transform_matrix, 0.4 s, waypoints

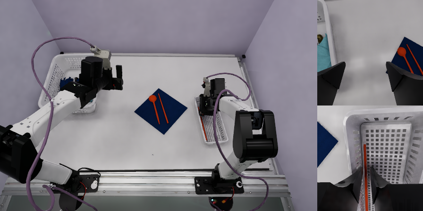R 341 -270 25, 46 17 -87, 7 -99 -16, 14. L 408 154 205, 84 -18 -51, -16 -98 7, 86. Camera -135 -37 869, 52 -2 -85, -1 -100 1
right matrix: 0.885 0.073 0.460 0.341 -0.008 -0.985 0.172 -0.270 0.465 -0.156 -0.871 0.025; gripper: 0.014
left matrix: 0.518 -0.163 0.840 0.408 -0.023 -0.984 -0.176 0.154 0.855 0.072 -0.514 0.205; gripper: 0.086

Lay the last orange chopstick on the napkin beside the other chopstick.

right matrix: 0.894 0.077 0.442 0.336 -0.001 -0.985 0.174 -0.271 0.448 -0.155 -0.880 0.019; gripper: 0.000
left matrix: 0.517 -0.161 0.840 0.409 -0.024 -0.984 -0.175 0.154 0.855 0.071 -0.513 0.205
